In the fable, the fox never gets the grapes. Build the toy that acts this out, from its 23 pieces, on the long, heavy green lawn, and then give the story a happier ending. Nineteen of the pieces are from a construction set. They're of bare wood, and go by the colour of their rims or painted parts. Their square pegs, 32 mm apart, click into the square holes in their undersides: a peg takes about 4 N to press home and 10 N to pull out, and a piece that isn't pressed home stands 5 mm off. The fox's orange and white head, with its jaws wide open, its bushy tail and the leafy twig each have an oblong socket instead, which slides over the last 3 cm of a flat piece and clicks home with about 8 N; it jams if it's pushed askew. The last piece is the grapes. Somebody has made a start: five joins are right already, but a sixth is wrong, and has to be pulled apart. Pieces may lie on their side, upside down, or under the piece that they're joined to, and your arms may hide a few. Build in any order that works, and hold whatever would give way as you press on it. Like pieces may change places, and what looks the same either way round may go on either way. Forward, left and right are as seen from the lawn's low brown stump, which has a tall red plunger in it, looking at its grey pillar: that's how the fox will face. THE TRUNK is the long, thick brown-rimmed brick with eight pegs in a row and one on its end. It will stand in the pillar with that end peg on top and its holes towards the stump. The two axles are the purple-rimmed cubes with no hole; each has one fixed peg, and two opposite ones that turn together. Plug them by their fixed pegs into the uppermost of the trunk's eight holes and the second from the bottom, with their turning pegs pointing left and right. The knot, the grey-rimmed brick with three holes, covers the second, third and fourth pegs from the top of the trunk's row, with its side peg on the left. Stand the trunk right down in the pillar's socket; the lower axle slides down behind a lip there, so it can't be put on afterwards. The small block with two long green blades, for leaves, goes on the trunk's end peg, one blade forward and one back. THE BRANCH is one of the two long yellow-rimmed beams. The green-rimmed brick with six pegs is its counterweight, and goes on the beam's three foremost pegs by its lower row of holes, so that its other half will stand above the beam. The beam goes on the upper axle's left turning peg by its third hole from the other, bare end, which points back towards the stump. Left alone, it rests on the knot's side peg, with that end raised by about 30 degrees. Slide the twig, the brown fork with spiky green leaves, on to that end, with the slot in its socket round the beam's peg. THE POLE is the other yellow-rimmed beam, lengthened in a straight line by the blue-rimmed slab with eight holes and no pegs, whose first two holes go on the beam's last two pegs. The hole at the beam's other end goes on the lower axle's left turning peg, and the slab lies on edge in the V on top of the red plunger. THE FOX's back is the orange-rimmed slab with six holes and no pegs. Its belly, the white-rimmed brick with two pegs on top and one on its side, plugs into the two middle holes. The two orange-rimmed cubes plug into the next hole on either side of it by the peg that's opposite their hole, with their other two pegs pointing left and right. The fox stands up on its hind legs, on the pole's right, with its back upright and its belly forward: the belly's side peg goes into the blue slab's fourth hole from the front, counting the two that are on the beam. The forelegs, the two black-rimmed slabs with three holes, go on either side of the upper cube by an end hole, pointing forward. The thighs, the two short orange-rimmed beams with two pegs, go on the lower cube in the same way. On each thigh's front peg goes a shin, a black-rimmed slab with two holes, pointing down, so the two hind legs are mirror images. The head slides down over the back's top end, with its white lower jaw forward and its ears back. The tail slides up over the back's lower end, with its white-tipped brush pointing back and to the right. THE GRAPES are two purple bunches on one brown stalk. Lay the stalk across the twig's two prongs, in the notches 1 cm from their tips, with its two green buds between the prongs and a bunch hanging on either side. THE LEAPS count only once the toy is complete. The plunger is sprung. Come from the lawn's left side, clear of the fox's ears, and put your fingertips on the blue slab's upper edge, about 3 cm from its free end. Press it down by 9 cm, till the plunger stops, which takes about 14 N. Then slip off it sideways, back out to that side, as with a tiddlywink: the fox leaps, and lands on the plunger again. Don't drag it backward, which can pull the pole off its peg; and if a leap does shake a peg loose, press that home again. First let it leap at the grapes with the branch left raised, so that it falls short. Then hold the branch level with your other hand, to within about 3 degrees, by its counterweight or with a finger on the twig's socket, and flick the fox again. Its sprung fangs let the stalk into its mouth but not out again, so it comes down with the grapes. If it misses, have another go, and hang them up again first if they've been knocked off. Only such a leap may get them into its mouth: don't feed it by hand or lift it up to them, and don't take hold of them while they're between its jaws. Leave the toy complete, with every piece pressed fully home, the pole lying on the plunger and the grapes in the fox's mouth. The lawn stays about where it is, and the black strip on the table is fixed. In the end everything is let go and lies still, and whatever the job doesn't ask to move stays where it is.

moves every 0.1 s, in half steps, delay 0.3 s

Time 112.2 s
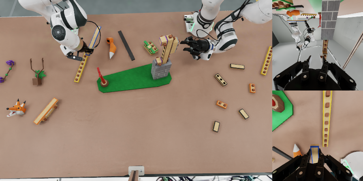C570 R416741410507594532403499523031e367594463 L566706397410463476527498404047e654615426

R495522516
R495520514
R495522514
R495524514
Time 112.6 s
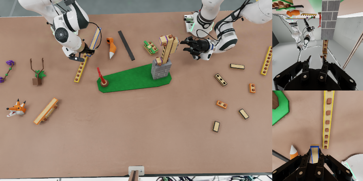C570 R416746412506594533402499522031e369595459 L566706397410463476527498404047e654615426

R495526514499494502490
R495520514499494502490
R495514514
R496508512
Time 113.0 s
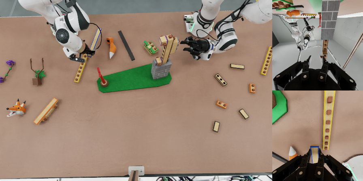C570 R416748412506594532402499522031e370595457 L566706397410463476527498404047e654615426

R497504510
R497502510
R496502509
R494502508
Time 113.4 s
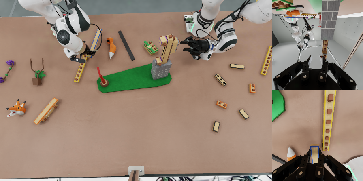C570 R416750412506594533402499521031e371595455 L566706397410463476527498404047e654615426

R494500505
R495500504
R495500504
R495500504
